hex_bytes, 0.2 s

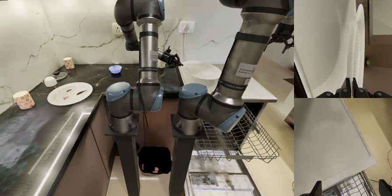R 743 295 867, 10 98 18, 88 0 -48, 88. L 260 456 1083, 87 37 -32, 35 -93 -13, 6. Camera 581, -1 58 82, 100 3 0

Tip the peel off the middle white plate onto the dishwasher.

8008008008008008000008AE7DAA567F68197EAFEB
